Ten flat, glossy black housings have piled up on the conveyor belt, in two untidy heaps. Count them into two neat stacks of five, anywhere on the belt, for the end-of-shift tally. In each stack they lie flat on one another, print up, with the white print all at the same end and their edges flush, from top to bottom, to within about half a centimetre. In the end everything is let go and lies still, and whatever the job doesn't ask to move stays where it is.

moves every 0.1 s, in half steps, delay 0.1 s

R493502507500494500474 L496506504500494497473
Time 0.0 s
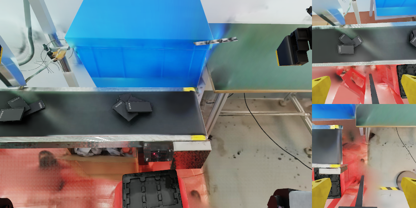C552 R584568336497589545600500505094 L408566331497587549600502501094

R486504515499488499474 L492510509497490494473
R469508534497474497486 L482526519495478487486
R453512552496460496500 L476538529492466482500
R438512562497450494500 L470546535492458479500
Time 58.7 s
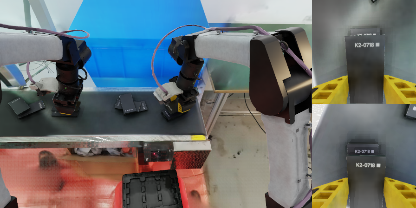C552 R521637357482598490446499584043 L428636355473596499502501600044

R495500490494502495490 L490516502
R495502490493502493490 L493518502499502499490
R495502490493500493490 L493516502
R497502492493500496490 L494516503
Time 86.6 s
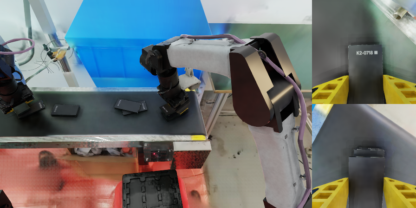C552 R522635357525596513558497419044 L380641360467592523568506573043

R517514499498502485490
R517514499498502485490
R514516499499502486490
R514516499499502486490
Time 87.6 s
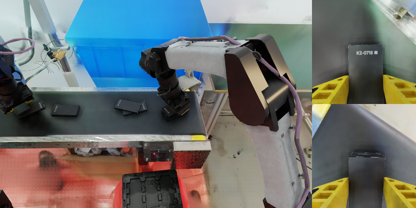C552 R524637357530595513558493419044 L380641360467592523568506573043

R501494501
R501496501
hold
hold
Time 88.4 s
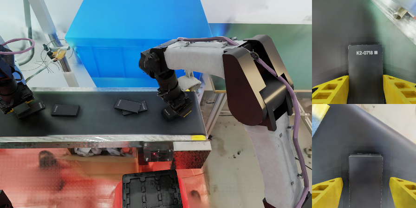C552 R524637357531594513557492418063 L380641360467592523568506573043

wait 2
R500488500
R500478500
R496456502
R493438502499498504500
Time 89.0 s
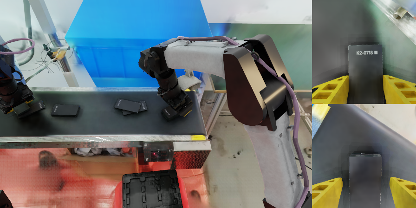C552 R524636357531594513557492418063 L380641360467592523568506573043

R473438503493492513500
R455448499488486522500
R438466497483478530505
R425488493479472535505
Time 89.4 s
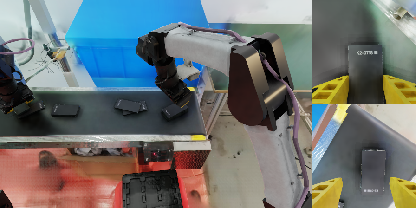C552 R519626360525596515559497420064 L380641360467592523568506573043

R419504491476466535500
R415510490476464538500
R423504489480466533500
R433498490484470532500
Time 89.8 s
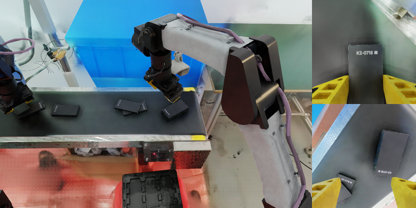C552 R509625361508599510569502428068 L380641360467592523568506573043

R453498489488444519500
R468504490491416510500
R480506490496380502500
R486508492499356499500
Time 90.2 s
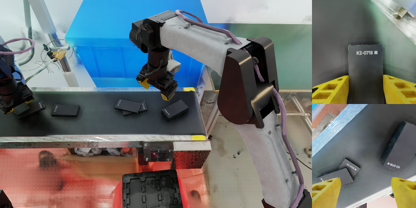C552 R504623361499600507585504447068 L380641360467592523568506573043

R486506495500340497500
R486506495500332497500
R486506495500326497500
R484506496501324496500
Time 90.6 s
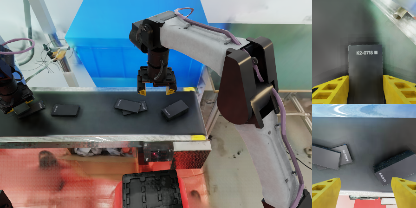C552 R504624360499600506599500516068 L380641360467592523568506573043

R483506498501336499500
R483506498501350499500
R472502498500390508500
R462500500499424516500
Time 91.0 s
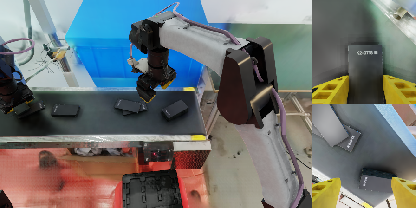C552 R504624360499600506562496578068 L380641360467592523568506573043

R441492503497446527500
R424488503494454536500
R412482501493458543500
R412482492492458544500
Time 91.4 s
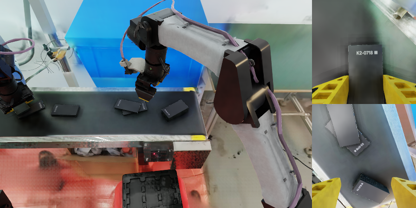C552 R498622362491599505540499592068 L380641360467592523568506573043

R412478487491458546500
R412474487492458547500
R422488488493464540500
R433502487493470531500
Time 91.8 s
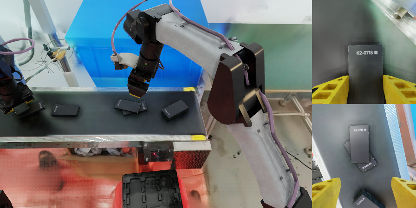C552 R489619362474596501524505597068 L380641360467592523568506573043

R450528489495480520500
R457542493496486513500
R466546496498490509500
R468542503498492509500
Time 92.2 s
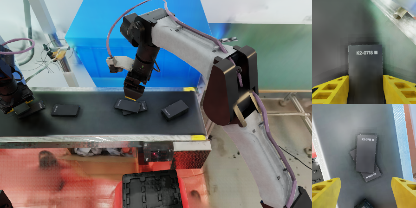C552 R484622361470595498517508598068 L380641360467592523568506573043

R472540504499494507500
R478530504499494507500
R478522504500496508500
R478518504500496508500
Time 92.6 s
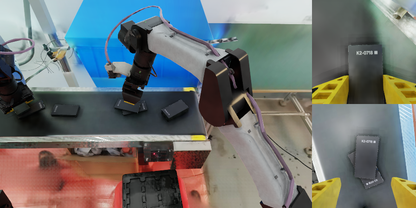C552 R483627361471596496516509598068 L380641360467592523568506573043

R479524502499496507500
R480530501500496506500
R480532501500496506500
R480526501500496506500
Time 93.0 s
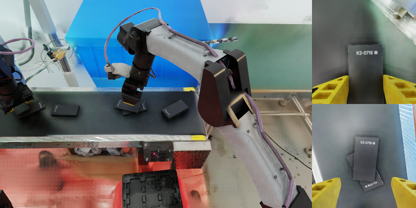C552 R483629361472596497516508598068 L380641360467592523568506573043

R480518504499496507500
R480514504499498507500
R483510504499498510500
R483502504499498510500
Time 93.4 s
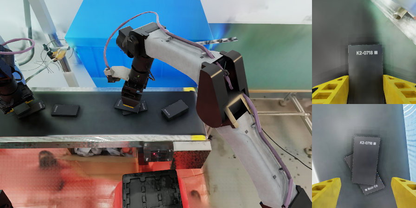C552 R482631361473596497516508598068 L380641360467592523568506573043

R482500502499498510500
R483500501499498510500
R483498501499498510500
R483500501499498510500
R483500501499498510500
R483500501499496510500
R483500501499498510500
R483500501499498510500
R483500501499498510500
R469514501503502508500
R456526503506504505500
R452534502507506504500
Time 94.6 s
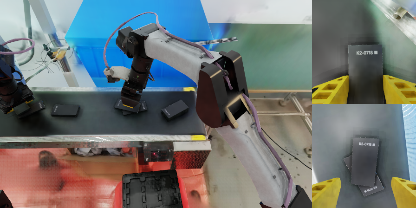C552 R481632362472596498516507598068 L380641360467592523568506573043

R458534502504506501500
R466530507507508501500
R474520514509510502500
R478516515509510502500
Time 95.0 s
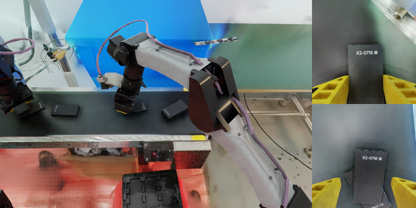C552 R476637361475597501519504598068 L380641360467592523568506573043

R479520511506510503500
R480522507504508501500
R482526505503506503500
R483526506503504503500
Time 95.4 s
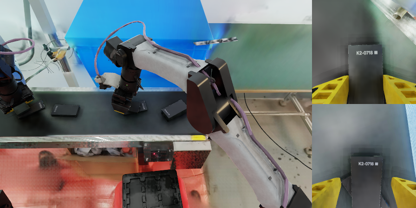C552 R475638362476597505523501597068 L380641360467592523568506573043

R485524505502504504500
R487522505
R490520502
R492518500
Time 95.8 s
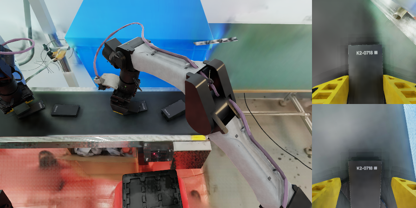C552 R474639362477597507525499597068 L380641360467592523568506573043

R490516499
R490516499
R490516499
R490514499
R490516499
R490514499
R490514499
R490514499
R490514499
R490514499
R491514498
R494510497
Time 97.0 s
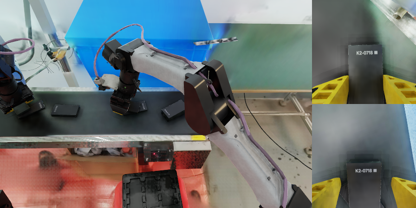C552 R474641363476597507525499597068 L380641360467592523568506573043

R494506497
R494502497
R493500499
R493500499
R494500497
R493500499
R493498499
R493500499
R493498499
R493498499
R493498499499498504466
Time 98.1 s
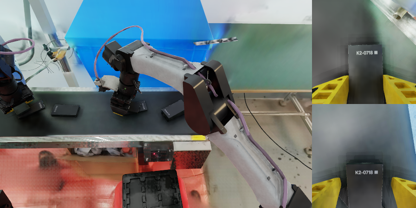C552 R474642363477597507525499597068 L380641360467592523568506573043

R493498499499498504466
R493500499500498503482
R493498499500498503492
R493500499500498503492
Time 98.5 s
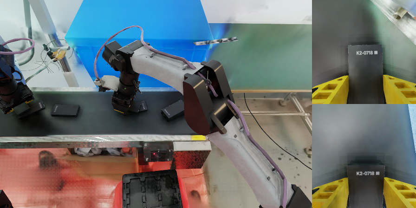C552 R474642362477597507525499597043 L380641360467592523568506573044

R493498499500498503492
R494488500 L500490500
R494476500500500506490 L500478500
R494452500502498507490 L504456501
R496430502503498508490 L509432502501496499490
R512420505505490507490 L536432506500484497490
R530416509505482507490 L561446502498472496490
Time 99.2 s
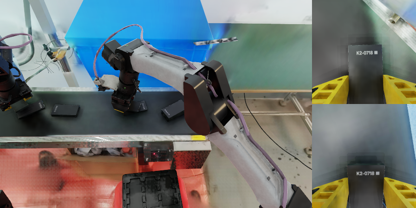C552 R473640362477597507525499597043 L381636361467592524568505573044

R558422510502470504490 L580472492496464496490
R577416511503460506490 L584492479493458496490
R578420512505460507490 L563498473493458499490
R579424505503456508490 L553498475496454502490
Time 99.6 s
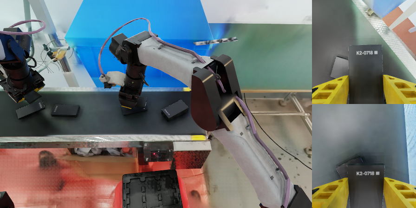C552 R482636364478597504514500599043 L394630363467592521559502581043

R573430497505452510490 L553498475496452504490
R566436493503454511490 L549502477495456506490
R569436484503450511490 L556504475495458509490
R570434483505448515490 L554508468495456512490
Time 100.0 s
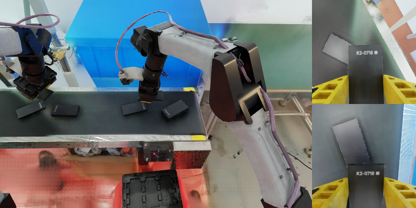C552 R495632365478598499497500600043 L405626363463591519544499590043

R564438480503452514490 L545510465495460512490
R570438477505452515490 L547506464498460514490
R570438474505450518490 L545502463501458517490
R562444468504454517490 L540500466499462518490
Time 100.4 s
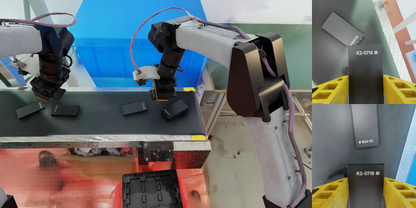C552 R507628363476597494477500597043 L416624362458589516529497596043

R564442466505452521490 L542498463504462520490
R564446463505452521490 L539496460505462521490
R551450462505458518490 L527498462502466521490
R536460470505466515490 L516508468498472517490
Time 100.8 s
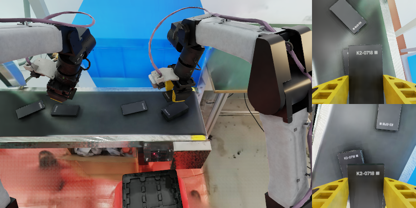C552 R518625360474596490459498591043 L426622360452586516515491598043

R523472472503472514490 L503518470495476514490
R512492475500480508490 L493536472489484512490
R504500484500488506490 L486546477485488508490
R495502493504492504490 L484550479483494506490
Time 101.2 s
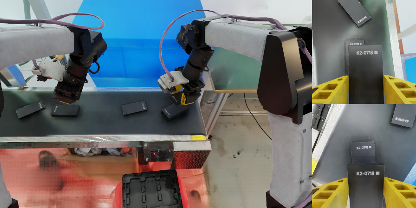C552 R523626357473595487449498586043 L430622358449585514506487599043

R497502497503496503490 L485550478482496505490
R498506496 L489550479483498504490
L489544479483498504490
R500504494500496500490 L489544479482498502490
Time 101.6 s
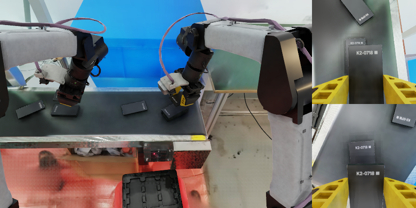C552 R523628357473596488449497586043 L430625358448585512505489599043

R501508493 L488546478482498502490
R501514493498496496490 L488548475482496502490
R501518490498496496490 L488550475480498501490
R501516490 L488544475482498502490
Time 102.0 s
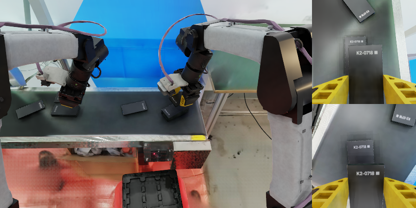C552 R523629358474596489448496586043 L430628358449585511504489599043

R502510489 L486538477482498502490
R502504491 L486534477483498504490
R502502491 L488532475483498504490
R502500491 L489532476483500504490
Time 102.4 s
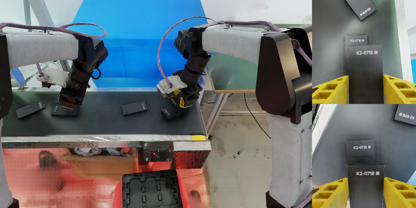C552 R522631358475596489448496585043 L430629358450586511504490599043

R504500490 L488530475483500504490
R502502489 L488530475483500504490
R502502489 L488530475482500505490
R502500489 L488530475482500505490
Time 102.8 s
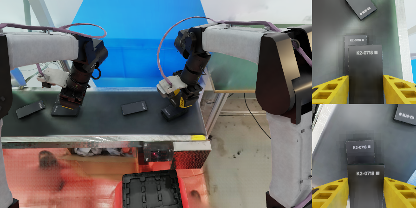C552 R522631358475596489448496585043 L430629358450586511504490599043

R504500490 L488528475482500505490
R502500489 L488528475482500505490
R502500489 L488528475482500505490
R502500489 L488528475482500505490
R504500490 L488528475482500505490
R502500489 L488524478485500505490
R502500491 L489516479489500503490
R502500491 L494506486493500502490
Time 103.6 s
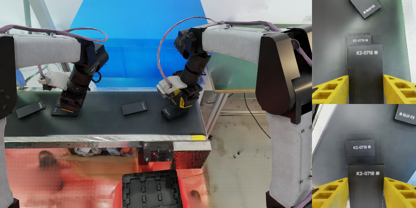C552 R523631358475596489448496585043 L429632357449586507504495600043

R502500491 L495502490
R502500491 L498500493
R502500491 L498500493
R502500491 L498500493
R502500491 L498500493
R502500491 L498500493
R502498491 L497500494
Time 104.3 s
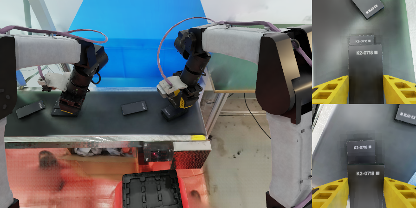C552 R523631358475596489448496585043 L429633356449586505504496600043

R501498493 L497500494
R501498493
R501498493
R501498493
R501498493
R501498493
R500496494
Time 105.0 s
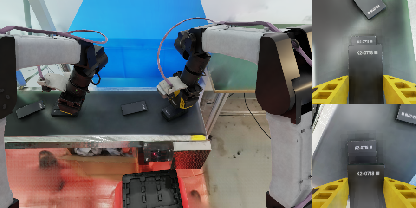C552 R523631357476596489447497585043 L429633355448586504504497600043

R501496496
R499496499
R499496499
R499496499
